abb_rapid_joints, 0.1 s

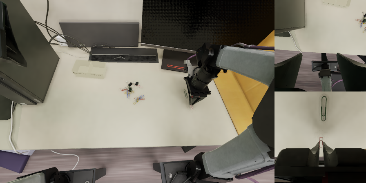R joints -10 103 66 -53 1 -10, 269 -290 43, -1 -3 -100, -1 -100 3, 8. L joints 11 84 111 -88 4 9, 270 274 323, 49 2 -87, 2 -100 -1, 87. Camera 57 -5 544, 48 -8 -87, -7 -100 5
T_ROB_R: MoveAbsJ [-10.2,103.1,66.2,-53.3,1.5,-9.9], vmax, fine, tool0;
T_ROB_R: g_MoveTo 8.1;
T_ROB_L: MoveAbsJ [11.0,84.3,110.8,-87.6,4.3,8.8], vmax, fine, tool0;
T_ROB_L: g_MoveTo 87.0;

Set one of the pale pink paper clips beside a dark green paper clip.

T_ROB_R: MoveAbsJ [-11.4,103.2,63.1,-50.8,0.3,-11.7], vmax, fine, tool0;
T_ROB_R: g_MoveTo 2.4;
